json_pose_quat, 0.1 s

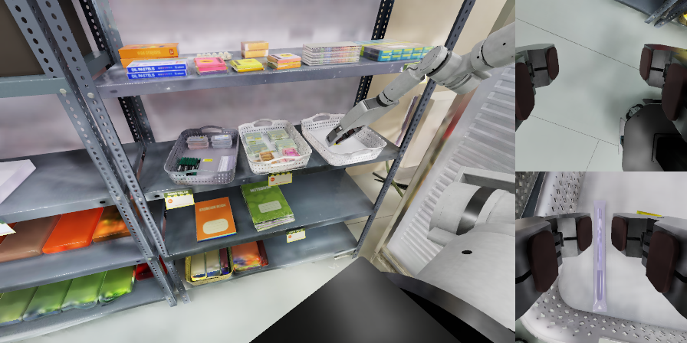R 576 -754 56, 57 -6 -82, -14 -99 -2, 32. L 450 435 -68, 28 -2 -96, 1 -100 3, 102. Base. Head -33 38. Camera 46 -33 545, 67 -42 -61, -54 -84 -1
{"right": {"position": [0.576, -0.754, 0.056], "rotation": [0.011, 0.951, -0.071, 0.301], "gripper": 0.032}, "left": {"position": [0.450, 0.435, -0.068], "rotation": [0.012, 0.990, 0.008, 0.143], "gripper": 0.102}, "base": [0.000, 0.000, 0.000], "head": [-0.576, 0.665]}

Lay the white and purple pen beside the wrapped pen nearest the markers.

{"right": {"position": [0.576, -0.754, 0.052], "rotation": [0.010, 0.951, -0.072, 0.301], "gripper": 0.031}}
